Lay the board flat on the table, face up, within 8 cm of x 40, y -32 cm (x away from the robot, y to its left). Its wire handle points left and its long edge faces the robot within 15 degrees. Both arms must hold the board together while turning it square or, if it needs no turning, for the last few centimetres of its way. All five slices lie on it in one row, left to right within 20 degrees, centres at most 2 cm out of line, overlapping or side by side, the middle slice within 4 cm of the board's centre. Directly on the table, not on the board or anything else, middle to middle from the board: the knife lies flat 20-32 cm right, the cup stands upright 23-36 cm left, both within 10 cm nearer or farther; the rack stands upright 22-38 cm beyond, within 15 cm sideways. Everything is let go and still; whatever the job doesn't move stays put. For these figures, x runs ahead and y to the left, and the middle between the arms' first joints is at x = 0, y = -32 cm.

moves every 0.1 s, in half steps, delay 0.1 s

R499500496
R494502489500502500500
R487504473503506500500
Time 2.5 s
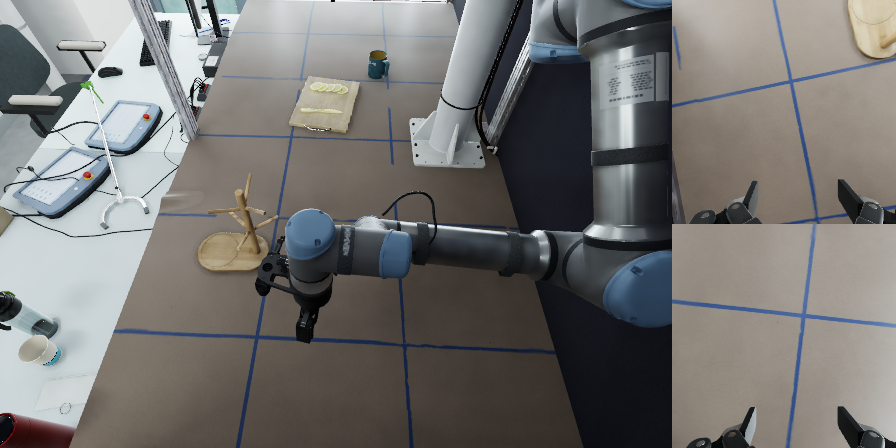C555 R497710730503600499493501600088 L490699326498600495523505597087

R480506455504510499500
R471508433506514500500
R464512412507518499500
R459516391507522499500
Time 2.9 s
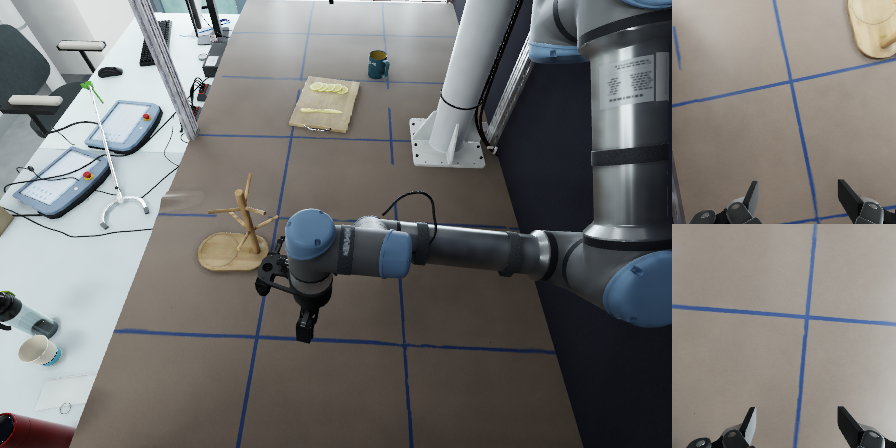C555 R494712725504600501497499600088 L490699326498600495523505597087

R457518371508526500500
R458522353508530500500
R458526336508532503500
R463528320508534503500
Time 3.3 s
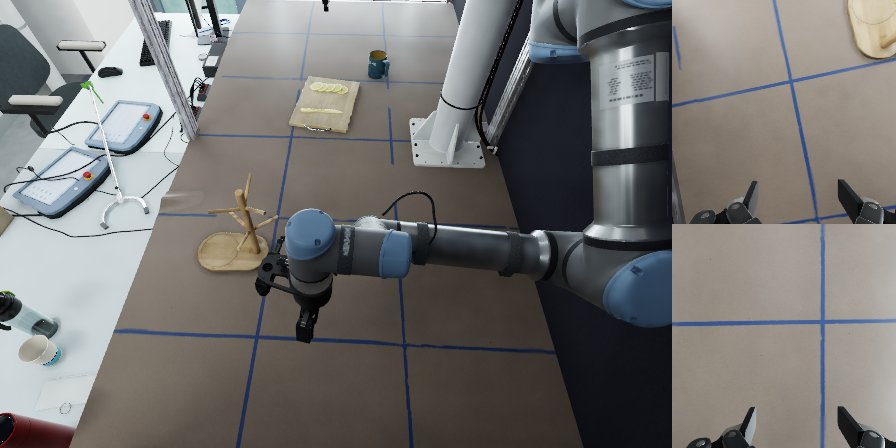C555 R489714709505600504509496600088 L490699326498600495523505597087

R470530308507536504500
R477532295506538506500
R488534286504540504500
R498534279503540506500
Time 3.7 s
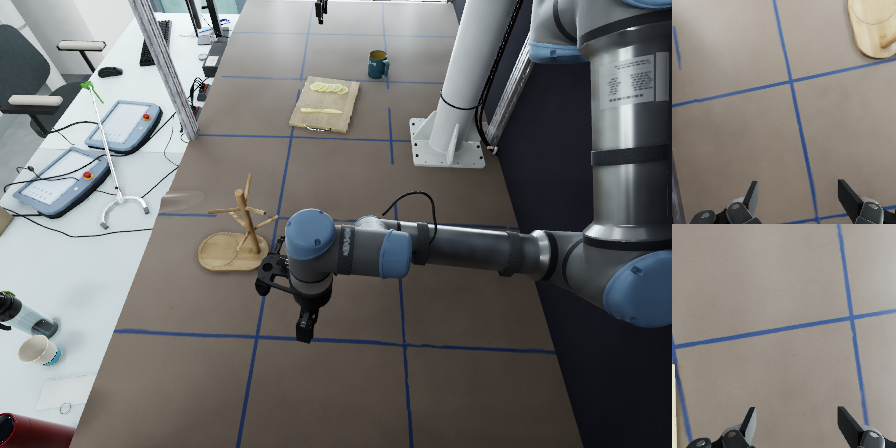C555 R486718689504600506522493597088 L490699326498600495523505597087

R509534274501540507500
R521532274499540507500
R531530278499540507500
R539526284496540507500
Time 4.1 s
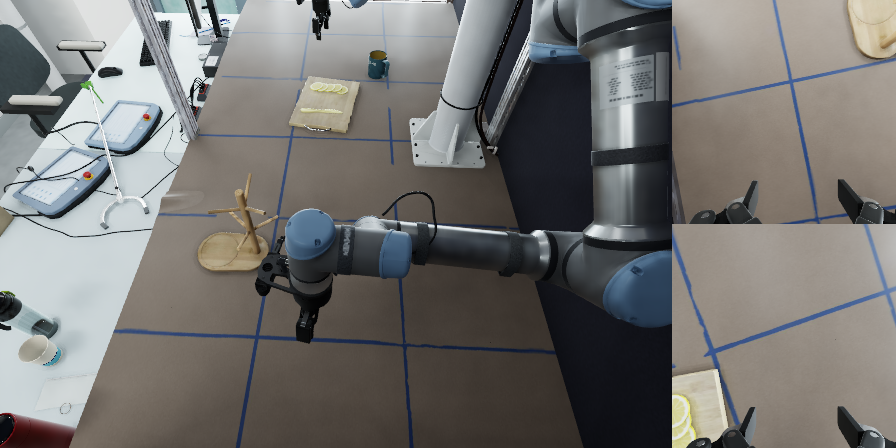C555 R487722660502600506540493591088 L490699326498600495523505597087

R545522292494538506500
R552518305493538504500
R554516319493534504500
R554512336493532504500
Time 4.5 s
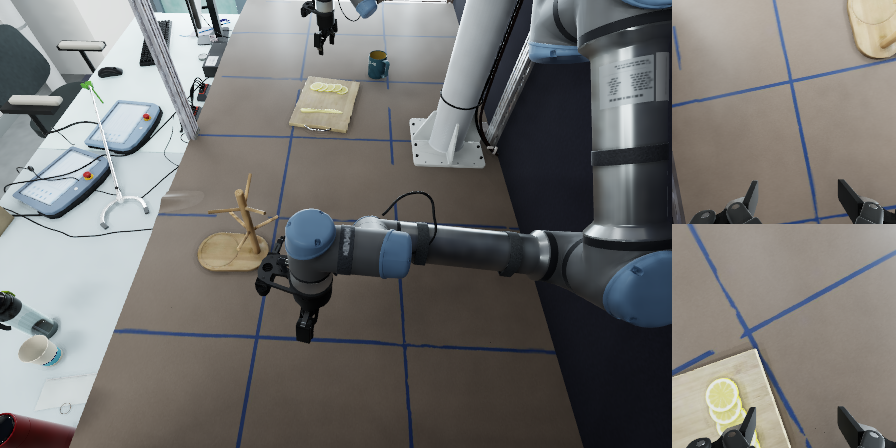C555 R491725638501600504553496585088 L490699326498600495523505597087

R552510356494528503500
R547506377493524501500
R539504403494520500500
R531502429496514501500
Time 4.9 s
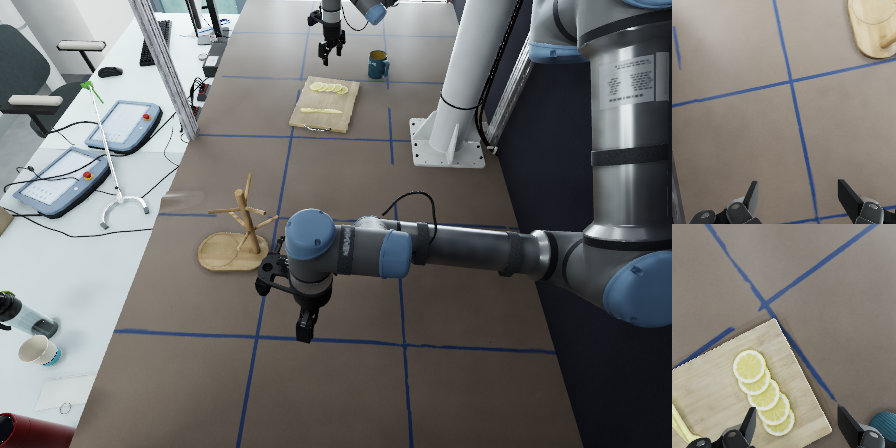C555 R498727619500600501564499577088 L490699326498600495523505597087

R520500455497508500500
R511498472
R506498486
R503498492
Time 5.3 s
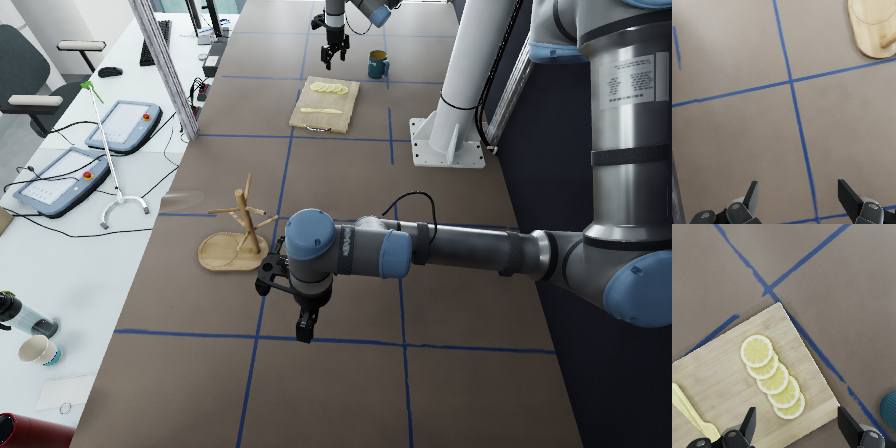C555 R501727614500600500567500575088 L490699326498600495523505597087

R500498494
R501498496
R500498497
hold
hold
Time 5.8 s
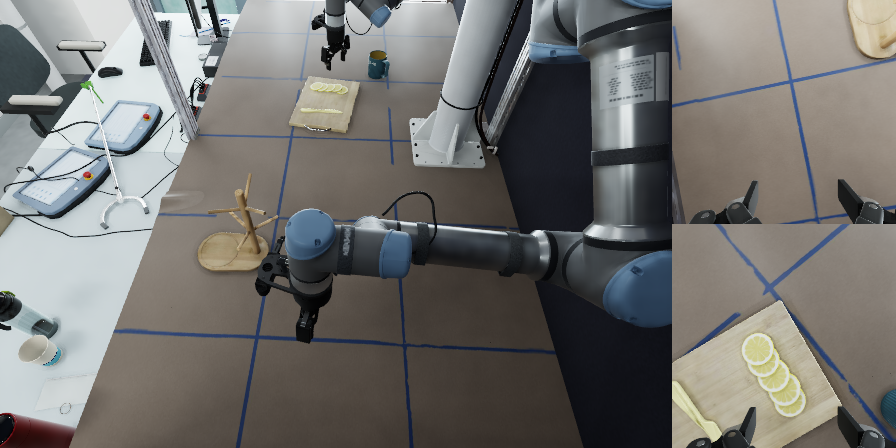C555 R501727613500600500567500575088 L490699326498600495523505597087

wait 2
L500500500500500500460
L500498500500500500460
L500498500500500500460
hold
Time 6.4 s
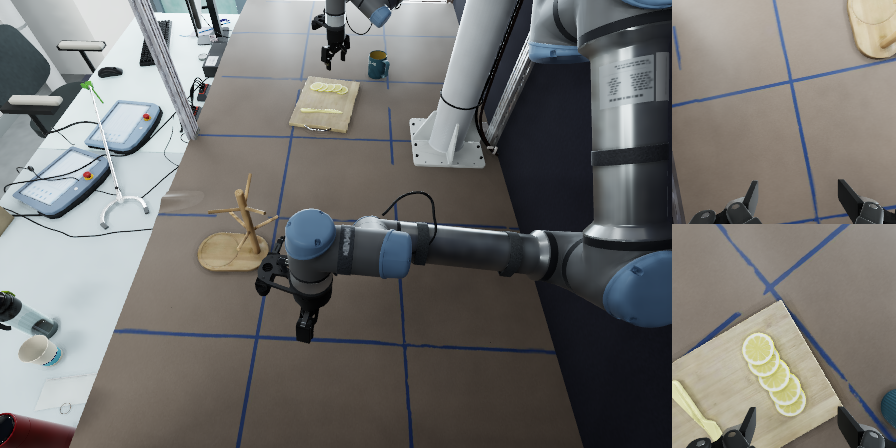C555 R501727613500600500567500575088 L490699326498600495523505597084

L500498500500500500460
L500498500500500500460
L499500501500500500465
L499500501500500500467
